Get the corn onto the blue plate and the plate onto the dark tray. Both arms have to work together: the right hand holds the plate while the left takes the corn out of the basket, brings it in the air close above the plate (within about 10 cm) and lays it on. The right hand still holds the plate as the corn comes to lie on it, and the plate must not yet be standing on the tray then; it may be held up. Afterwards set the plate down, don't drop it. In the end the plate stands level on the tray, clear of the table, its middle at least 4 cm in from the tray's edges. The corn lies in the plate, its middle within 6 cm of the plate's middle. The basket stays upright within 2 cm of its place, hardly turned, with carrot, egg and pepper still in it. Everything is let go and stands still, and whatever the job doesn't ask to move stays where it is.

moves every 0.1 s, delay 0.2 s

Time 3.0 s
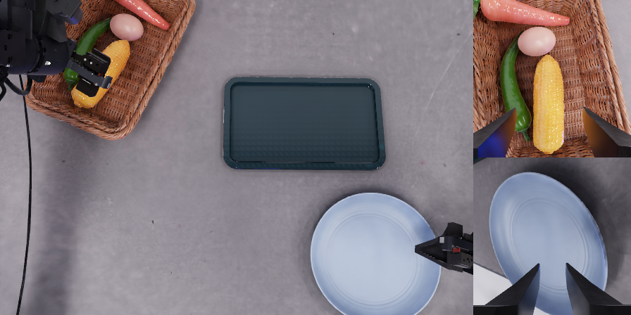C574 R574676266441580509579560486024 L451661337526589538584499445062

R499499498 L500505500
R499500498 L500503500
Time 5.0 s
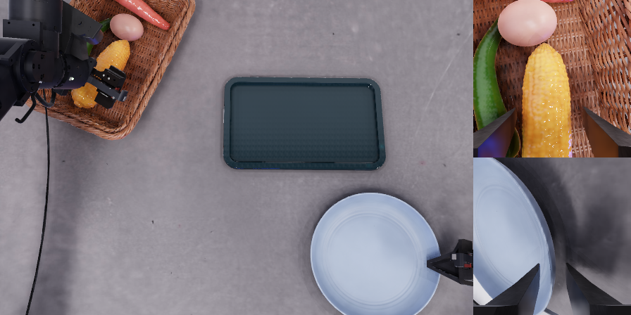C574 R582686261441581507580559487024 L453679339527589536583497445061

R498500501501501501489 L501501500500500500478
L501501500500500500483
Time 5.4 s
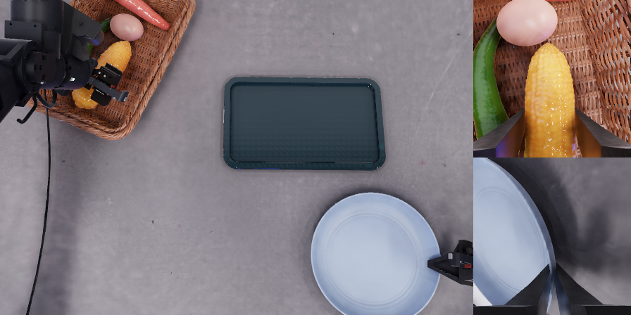C574 R581687262441581507579559487005 L453680339527589536583497445043

R500497501 L501495500
R500494501 L501489500
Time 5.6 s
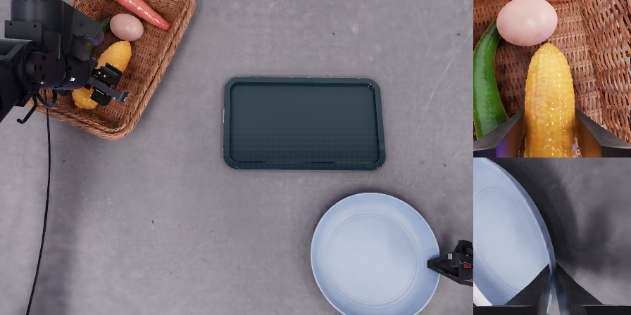C574 R581687262441580508579559487005 L453680339527589536583497445043

R500486501 L501475500
R499480500 L500463500
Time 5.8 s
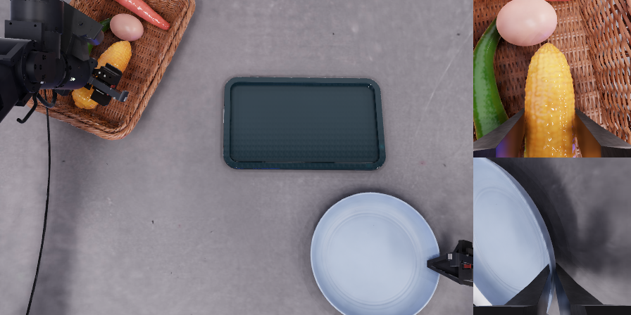C574 R581686262441580508579559487005 L453680339527589536583497444043

R499476499 L500456500
R498475498 L500457498
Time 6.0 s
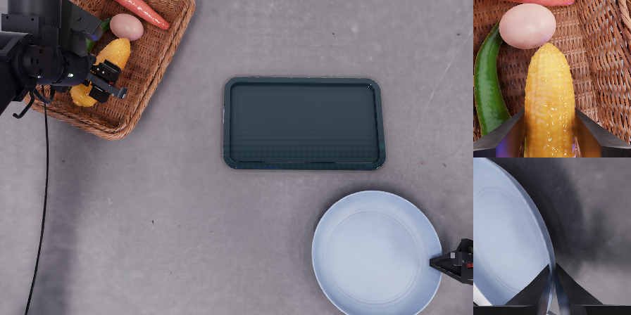C574 R581684262441581509580559488005 L453675340527589536583497444043

R498484499 L500475496
R499493498 L500490496
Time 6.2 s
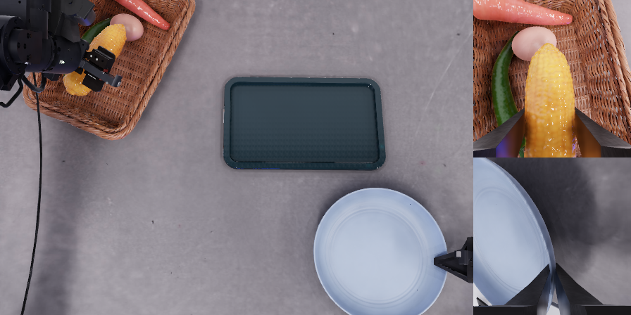C574 R581680262442581509580559488005 L453667341527589537583498444043

R499497499 L500498497
R499498500 L500498499
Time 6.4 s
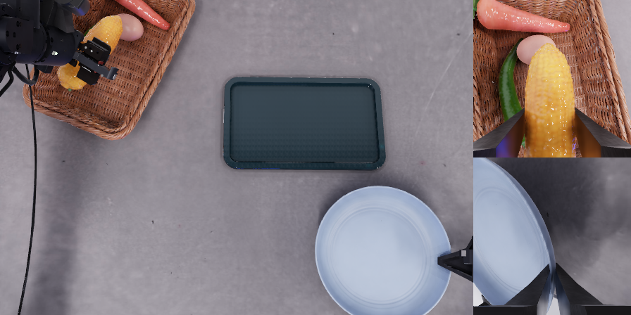C574 R581677262441581508580559487005 L453663340527589537583498444043

R500498500 L500498500
R500498500 L500498500
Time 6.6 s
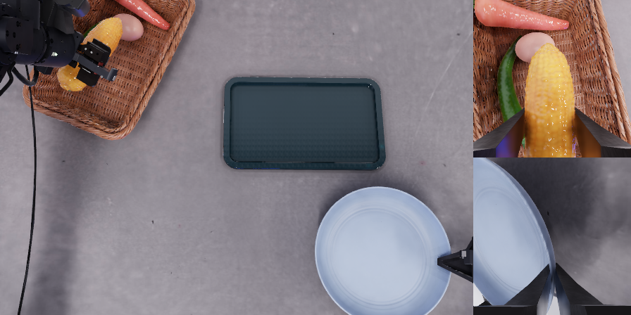C574 R581677262441580508579559487005 L453663340527589536583497444043

R499498500 L500498500
hold
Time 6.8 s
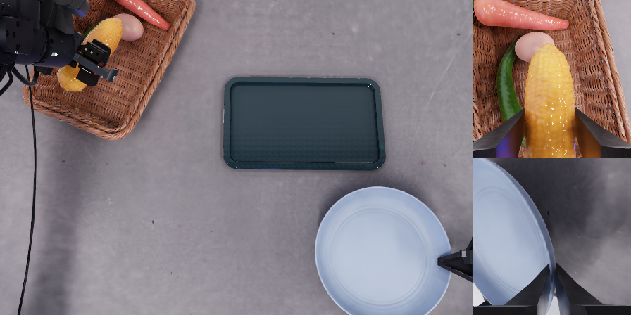C574 R581677262441580508579559487005 L453663340527589536583497444043

hold
hold
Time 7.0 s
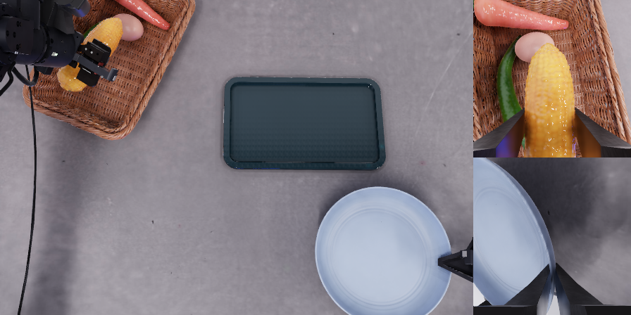C574 R581677262441580508579560487005 L453663340527589536583497444043

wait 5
R491500507 L511498493500505501490
R481499514499501499496 L522497485500511501490
R474499520 L530497478500514500490
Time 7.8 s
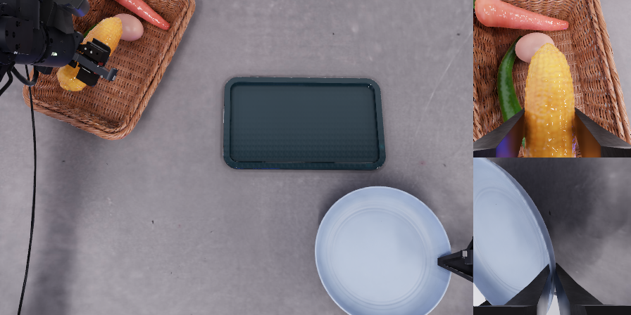C574 R580677262441580508579560487005 L453662339527589536583497444043

R473500522 L533499476499513500490
R473500524 L532499477499512499490
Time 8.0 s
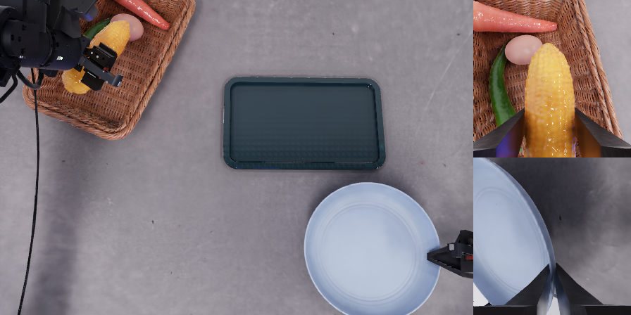C574 R576676264441581507580559488005 L458661336529589535579498439043

R476500522500502499496 L532500477500511500490
R479500520 L532500476500511499490
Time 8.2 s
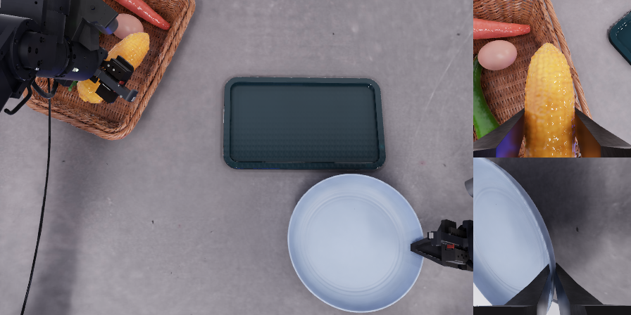C574 R570676268441581506580559487005 L464660332532589532574498432043

R481500518500502498496 L532499478500511499490
R486500516500502498496 L532499479500511499490
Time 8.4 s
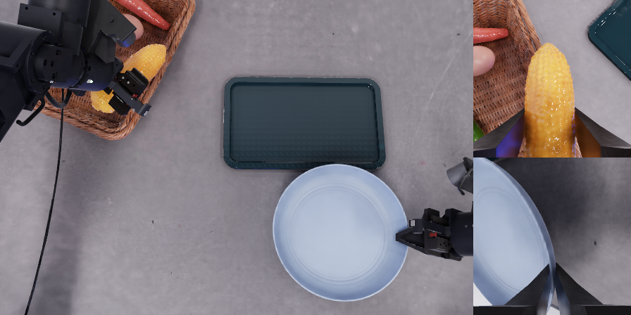C574 R565676271442581506580559487005 L470660327534590529569498427043

R490501514500502497496 L532500478500511500490
R493503512500502497496 L533500477500511500490
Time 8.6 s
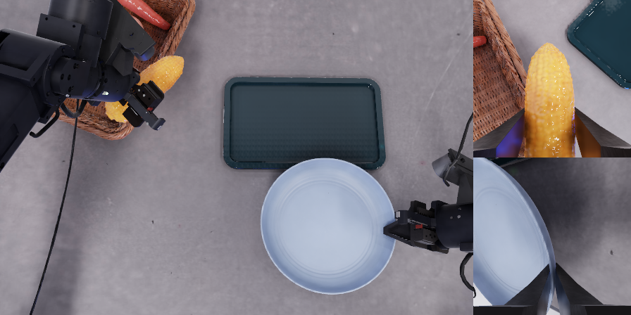C574 R561676273442581505580559486005 L476660323536589527564498423043

R497503508 L532500477500511500490
R501502506 L531501477500511500490
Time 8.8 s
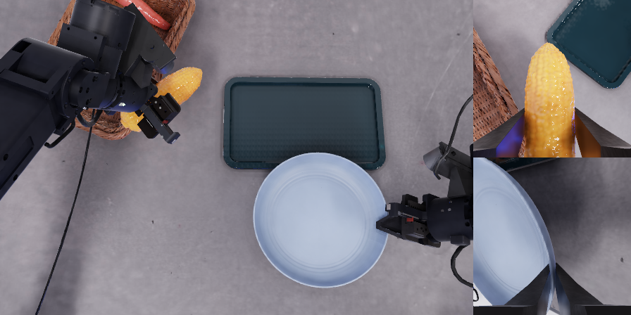C574 R559675275442581505580558486005 L482659318538589524558498419043

R503502504 L530502478500510500490
R503502504 L530502478500510500490
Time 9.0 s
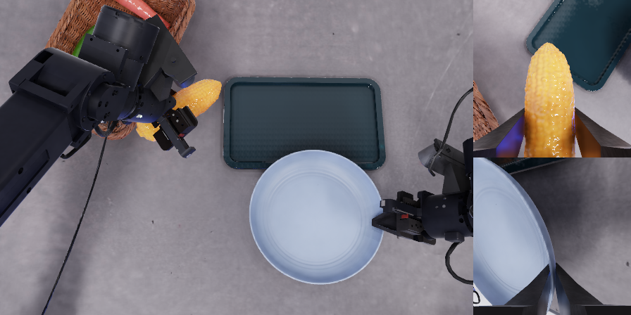C574 R558676276442582505580558485005 L488659314539589522552498415043

R503502504 L531501478500510500490
R503502504 L531501478500510500490
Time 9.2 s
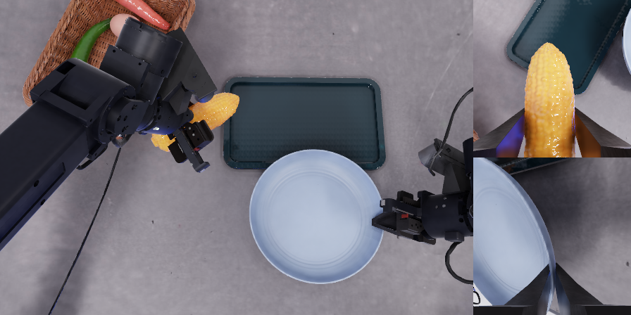C574 R558676276442582505580557484005 L494659309541589519546497411043

R502502503 L531502478500510500490
R501501502 L531503479500510500490
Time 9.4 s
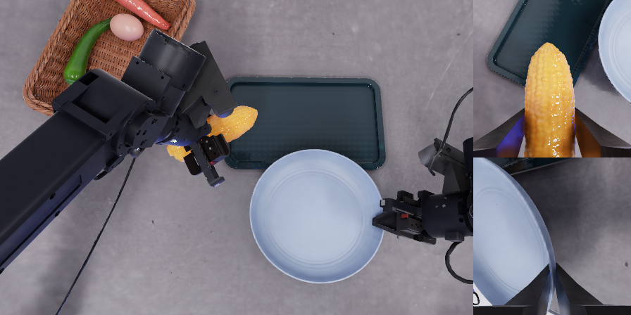C574 R558676276443582505581557485005 L500659305542589516540497408043

L530504479500510500490
L530505479500510500490
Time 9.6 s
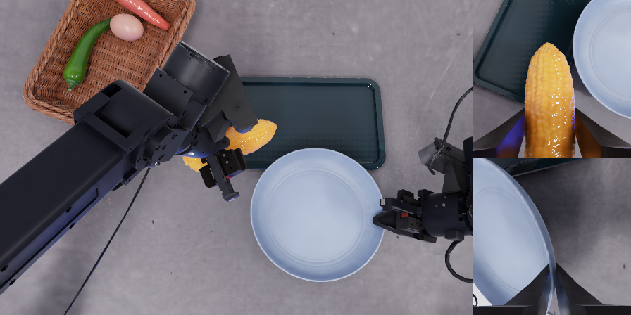C574 R558676277444582506581557485005 L506659300543589513534497406043

L531505479500510500490
L532505479500511500490
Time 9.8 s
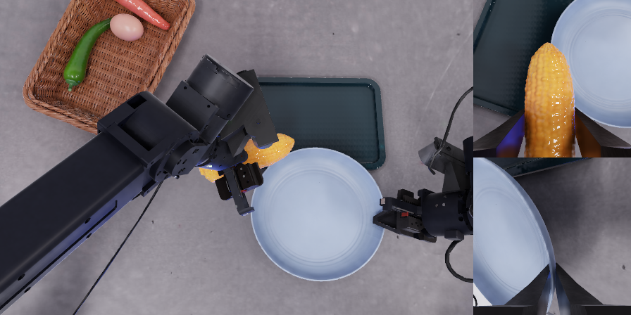C574 R558676277444583506581556485005 L511660296544589510528497404043

L532507479500511500490
L531509479500511500490
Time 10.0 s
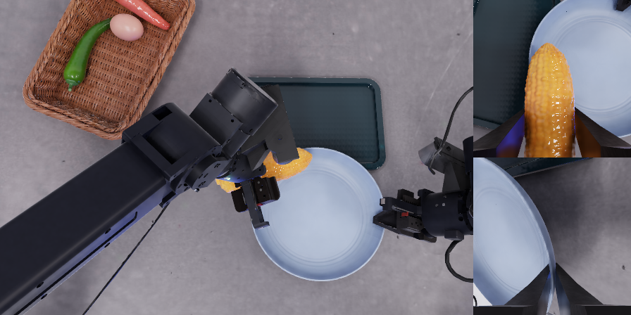C574 R558676277444583506581556485005 L517660292545589507521497402043

L529510480500510500490
L519507488500507500490
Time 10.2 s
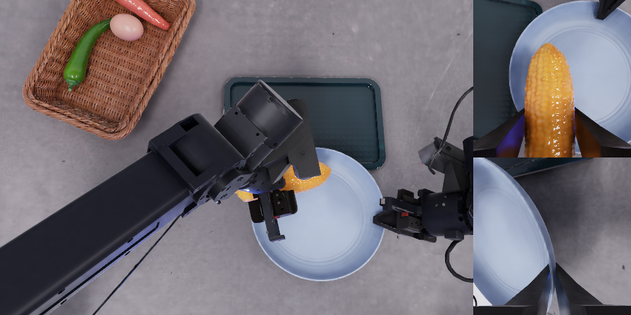C574 R558676277444583506581556485005 L523661287545589504514497401043

L515509491500507499490
L514512491500508499490
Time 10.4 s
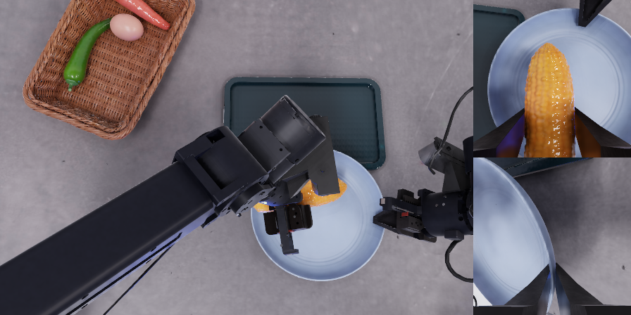C574 R558676277444583506581556485005 L528663284545589502509497400043

L515514489500509500490
L513512490500508500490
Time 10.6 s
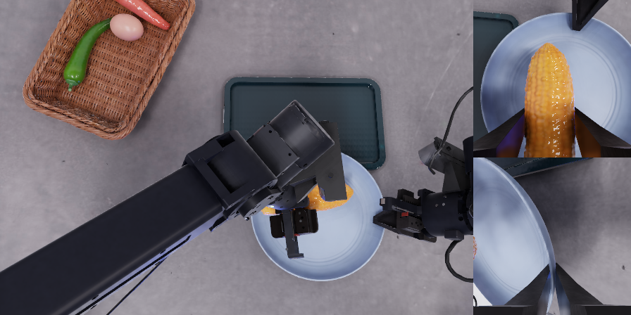C574 R558676277444583506581556485005 L530664283545589500505498400043

L509507494499505499490
L506507498
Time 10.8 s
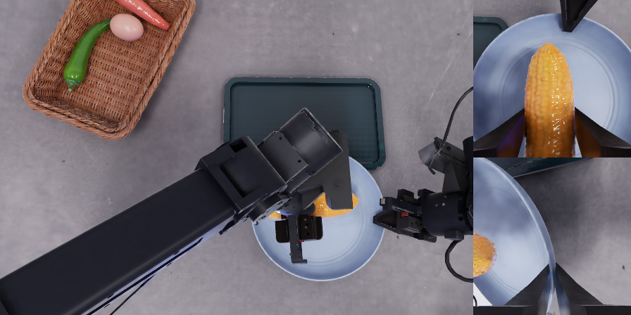C574 R558676277444583506581556485005 L532666281544590498500498400043

L505509499
L504510498
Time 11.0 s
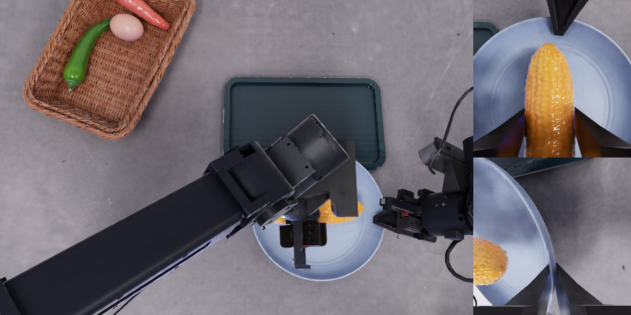C574 R558676277444583506581556485005 L533667280544590497498498400043

L504511496
L503511496
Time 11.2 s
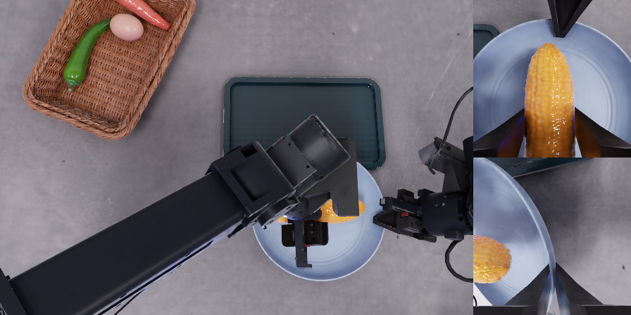C574 R558676277444583506581556485005 L534668280545589497497498400043

L503511497
L502510498
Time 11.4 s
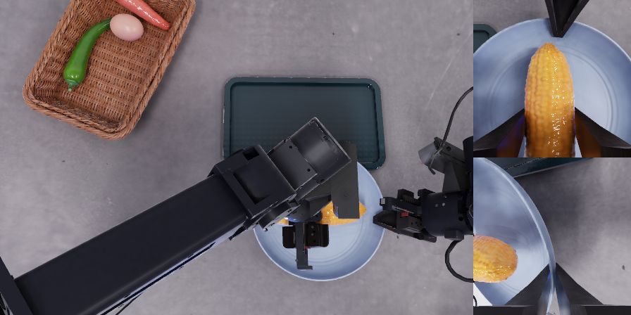C574 R558676277444583506581556485005 L535669279545589497497498400043

L501508499500500500522
L500506499500500500522
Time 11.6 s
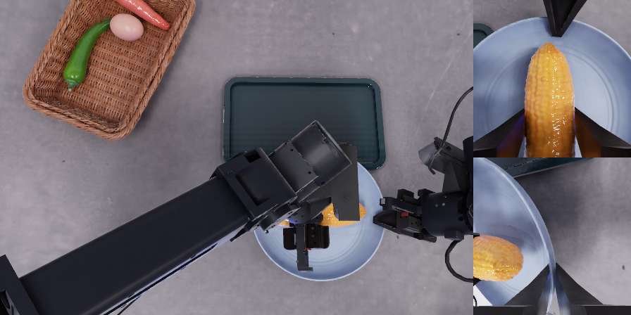C574 R558676277444583506581556485005 L535671279545589497497498400043

L500504499500500500516
L500503499
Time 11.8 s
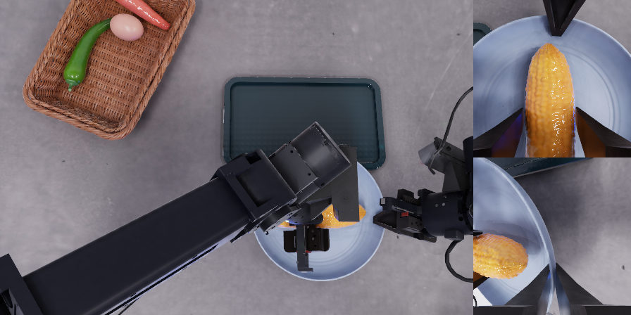C574 R559676277444583506581556485005 L535671279545589497497498400055

L500503500
L500503500
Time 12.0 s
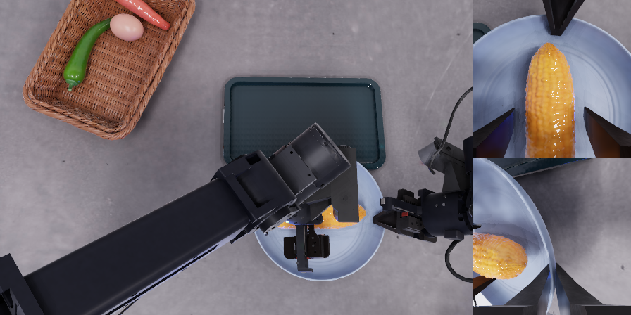C574 R559676277444583506581556485005 L535672279545589497497498400063

L500503500
L500502500
L500502500
L499502500
hold
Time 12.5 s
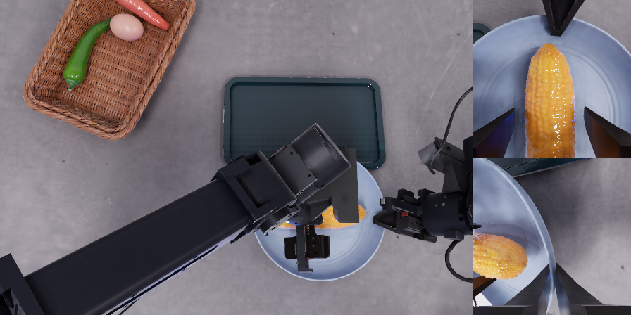C574 R559676277444583506581556485005 L535672279546589497497498400064

hold
hold
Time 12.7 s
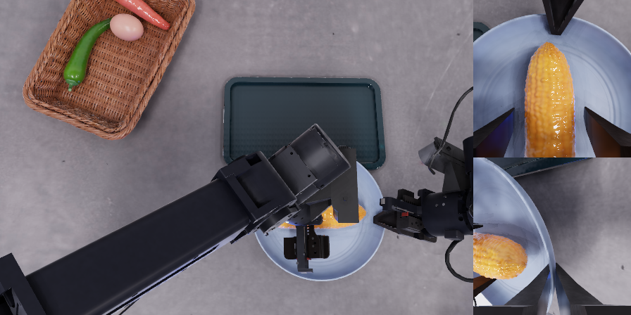C574 R559676277444583506581556485005 L535672279545589497497498400064

hold
L495489500
L490477499
R500500503 L483466498500497499500
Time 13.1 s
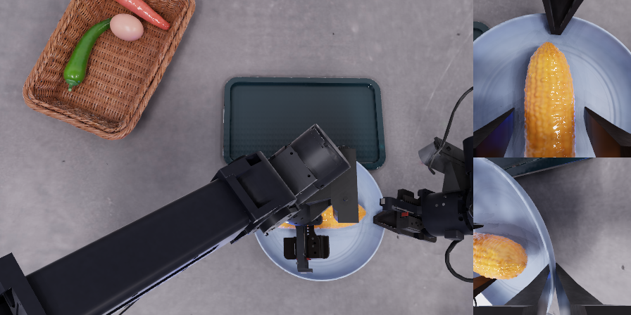C574 R558676277444583506581556485005 L535672279545589497497498400064

R500500505 L481462498501494498500
R500500506 L481466497501493498500
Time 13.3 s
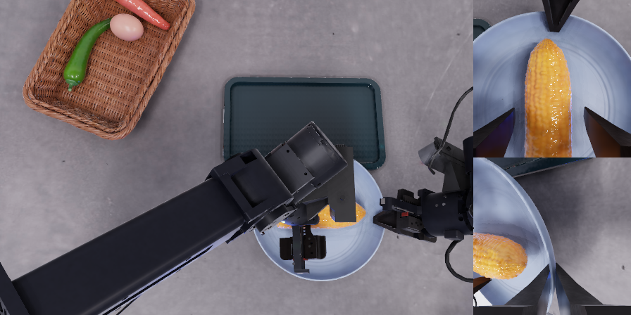C574 R558676277444583506581556485005 L533668278545589497498498400064

R499500512 L479470496501491498500
R499500518 L477469496501490498500
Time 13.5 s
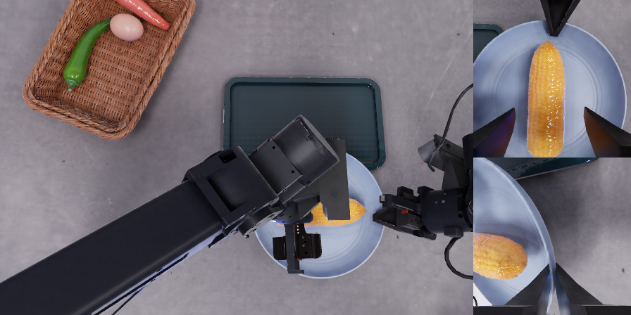C574 R558676278444583506581556485005 L530661278547588500501499400064

R500500516 L482474498501492498500
R499500523 L482474498501491498500
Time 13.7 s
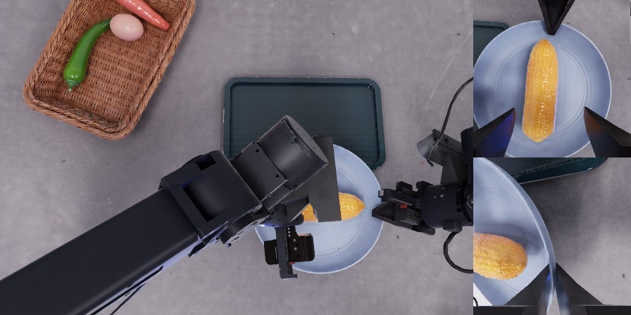C574 R558676280444583506581556485005 L526655277548588503507500400064

R499500532 L479473496501489497500
R499500523 L484479497501492498500
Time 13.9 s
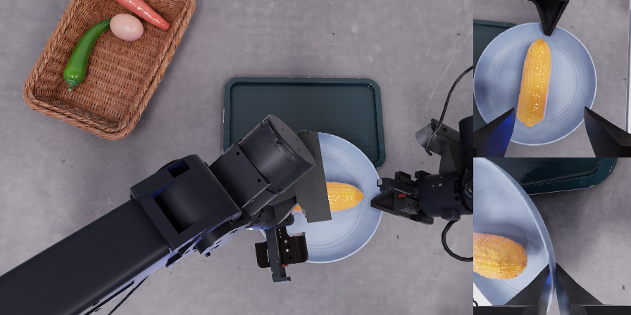C574 R558676284444583506581556485005 L523650277549587507512501401064

R499501523 L487483499501492498500
R499502529 L486485499500491498500
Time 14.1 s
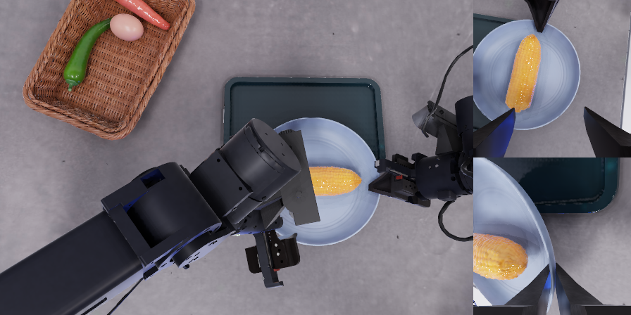C574 R558676290444582506581556485005 L520645276551586511518502402064

R499503530 L487482498501491498500
R499504529 L489483499502491497500
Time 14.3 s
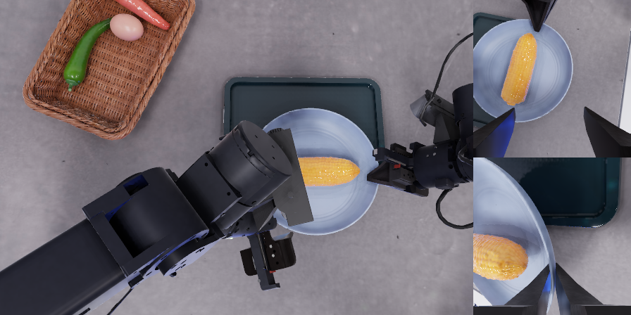C574 R557676295444582506581556485005 L518643276551585513522502403064

R499505531 L489486498501491498500
R500505529 L490486498501492497500
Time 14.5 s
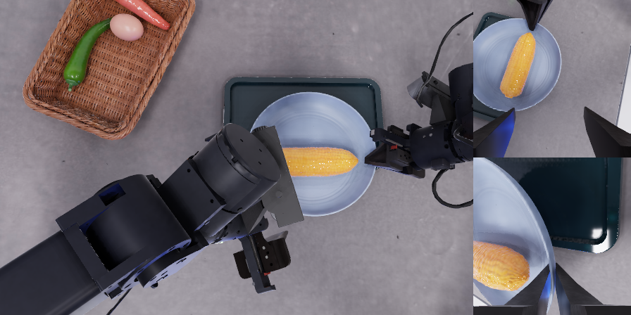C574 R557677301444582506581557485005 L516639276551584517528502404064

R500507523 L492488498501492497500
R500509517 L494490499502493498500
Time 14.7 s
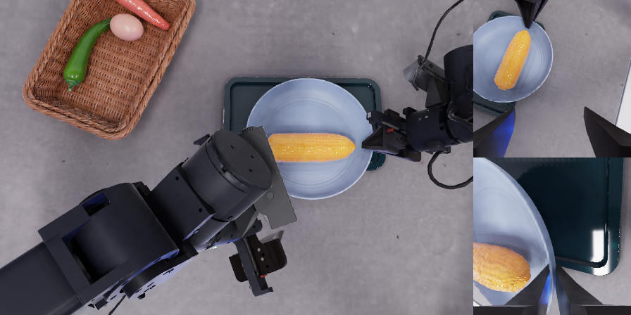C574 R557678308444582507581557486005 L515637276551583520533503406064

R500509513 L495492500502494498500
R500507511 L496492500501495498500
